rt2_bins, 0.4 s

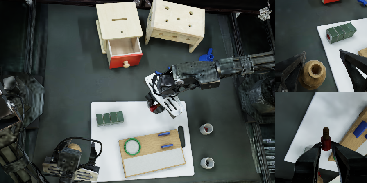R -48 2 90, -13 6 -99, -84 -53 8, 17. L -157 239 91, 85 -25 -47, -25 -97 8, 62. Camera -252 200 863, 32 -18 -93, -6 -98 17

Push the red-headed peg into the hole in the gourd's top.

0 128 128 129 128 128 128 244 122 138 128 134 132 134 2
